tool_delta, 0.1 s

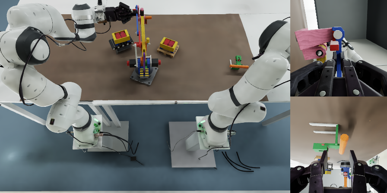R 686 875 649, -69 72 8, -8 4 -100, 43. L -63 641 814, 100 -2 3, -2 -100 -6, 10. Camera 982, -2 91 42, 100 2 0

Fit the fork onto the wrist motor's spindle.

R506505497499498505501 L500500500500500500490
